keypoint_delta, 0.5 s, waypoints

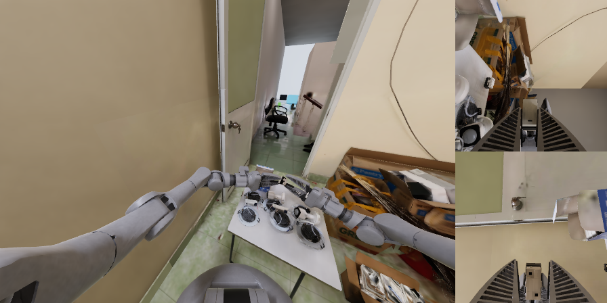R 314 479 511, -70 -11 71, -13 99 2, 43. L 266 474 508, 99 12 12, 12 -99 -1, 21. Base. Camera 686, 0 50 86, 100 1 0

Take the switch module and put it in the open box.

R511498489501495500500503501 L496496499498527500497503501 B500500500
